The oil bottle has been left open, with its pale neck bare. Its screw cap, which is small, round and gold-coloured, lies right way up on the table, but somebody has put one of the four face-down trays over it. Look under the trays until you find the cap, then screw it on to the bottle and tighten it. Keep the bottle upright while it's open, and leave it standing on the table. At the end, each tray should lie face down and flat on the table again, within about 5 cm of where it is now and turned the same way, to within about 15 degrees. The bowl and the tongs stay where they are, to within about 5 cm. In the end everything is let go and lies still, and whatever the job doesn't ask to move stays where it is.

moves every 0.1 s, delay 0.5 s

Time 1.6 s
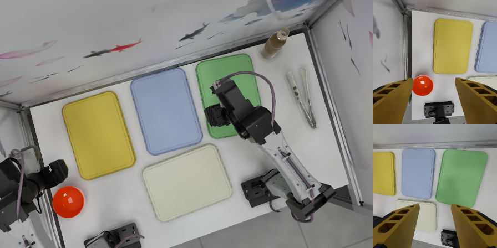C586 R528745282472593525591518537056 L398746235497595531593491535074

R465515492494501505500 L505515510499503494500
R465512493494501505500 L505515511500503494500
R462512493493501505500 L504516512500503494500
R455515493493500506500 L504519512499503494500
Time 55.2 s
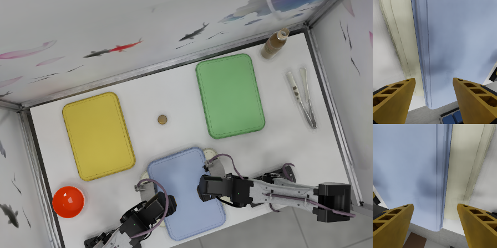C586 R528790215473595488591530530080 L482790200528596509590470533063

R513485533515502502500 L500489516505506501500
R514488534515501501500 L500492517505507502500
R519491538516502499500 L498494520505507503500
R524490543518503499500 L498494525505507503500
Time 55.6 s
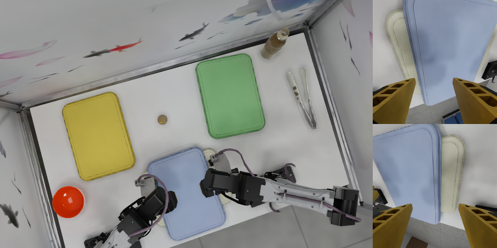C586 R530782220471595492591530529083 L483784205529595511591469529066

R519492533515500499500 L498495519505506502500
R520493532515500497500 L498496519505507503500
R524495535515501496500 L498498521505507503500
R528493540516502496500 L498498526506508504500
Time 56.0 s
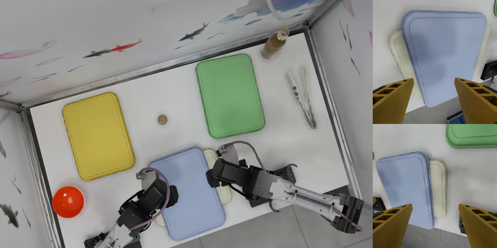C586 R536778231470595505593527526083 L483781211527595513593470523073

R522495530514500496500 L498498519505506503500
R520496529514499495500 L498498521506506503500
R523496533514501495500 L498497524507506503500
R528495539516503495500 L497498529507507504500
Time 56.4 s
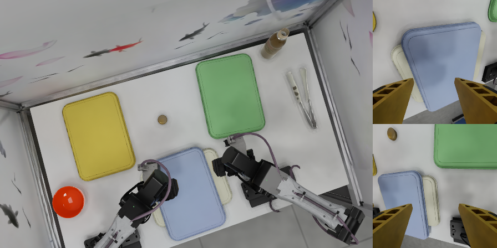C586 R541776242470594518594525524083 L483781218526596513595472517073

R523498527512501495500 L498498523507506503500
R523500525511500494500 L498498523507506503500
R525501528512501494500 L497497525507507504500
R528500532513502494500 L497497530508507504500
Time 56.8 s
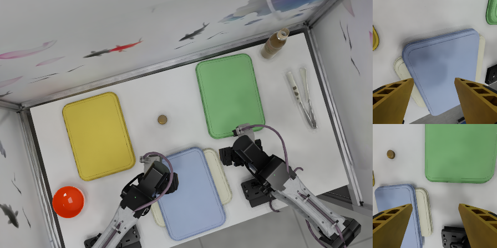C586 R547773253472591530595522522083 L483781224524596514596474510073

R521504519508500494500 L497497523507506504500
R521505519507500494500 L497498522507506504500
R522504524508501495500 L497498525507506504500
R525504530509502495500 L497498530507506504500
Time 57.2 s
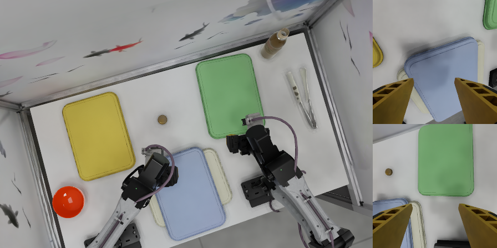C586 R553770265475586544596519519083 L483782231523596515597476503073

R518507517506500495500 L497498523506505504500
R517507517506500496500 L497497523507506504500
R519506522507501496500 L497497525507506504500
R523503528509503496500 L497498530507507504500
